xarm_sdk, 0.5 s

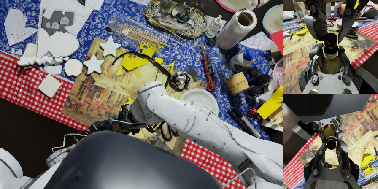R 211 82 79, -33 32 -89, 69 72 0, 32. L 210 82 33, 84 -52 -16, -53 -85 0, 44. Camera 193 6 1028, 14 6 -99, 38 -92 0
right.set_servo_cartesian([211.0, 81.9, 78.6, -179.9, -27.2, 136.1])
right.set_gripper_position(223)
left.set_servo_cartesian([209.9, 82.4, 33.3, 178.4, -81.0, -30.3])
left.set_gripper_position(310)

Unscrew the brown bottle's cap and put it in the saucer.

right.set_servo_cartesian([212.5, 82.6, 95.8, -179.9, -27.2, 139.1])
right.set_gripper_position(103)
left.set_servo_cartesian([210.1, 82.9, 33.2, 178.9, -81.0, -30.7])
left.set_gripper_position(191)
